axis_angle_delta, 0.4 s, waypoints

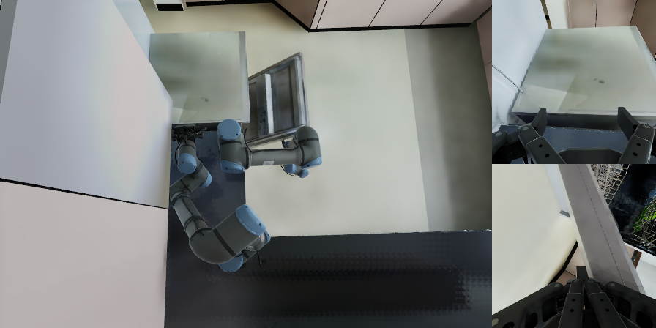R -355 -437 373, 41 -86 -31, 48 -9 87, 0. L 200 -323 1075, 13 -77 -62, -99 -10 -9, 87. Camera -76 141 2418, 0 -20 -98, -100 2 0

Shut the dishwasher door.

right position: 1.1 -0.1 1.4; rotation: -0.10 -0.98 -0.17 2.9; gripper: 0.0
left position: 0.0 0.0 0.0; rotation: -0.48 -0.85 -0.20 0.1; gripper: 8.7
